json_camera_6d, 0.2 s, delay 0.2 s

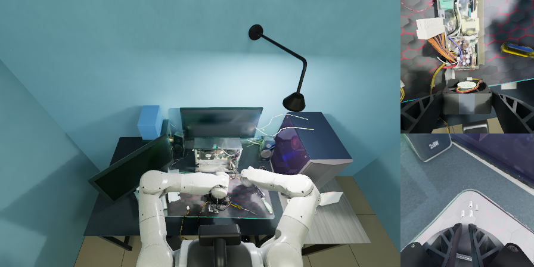R 388 311 1220, 45 24 86, 65 57 -50, 11. L 90 406 1027, 1 65 76, 98 15 -14, 54. Camera 1165, -1 -65 -76
{"right": {"position": [0.388, 0.311, 1.220], "rotation": [0.615, -0.782, -0.100, 0.650, 0.575, -0.497], "gripper": 0.011}, "left": {"position": [0.090, 0.406, 1.027], "rotation": [0.206, -0.744, 0.636, 0.978, 0.151, -0.141], "gripper": 0.054}}

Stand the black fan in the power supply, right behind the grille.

{"right": {"position": [0.385, 0.311, 1.222], "rotation": [0.621, -0.776, -0.110, 0.642, 0.584, -0.497], "gripper": 0.011}, "left": {"position": [0.096, 0.408, 1.029], "rotation": [0.187, -0.745, 0.640, 0.982, 0.137, -0.128], "gripper": 0.014}}
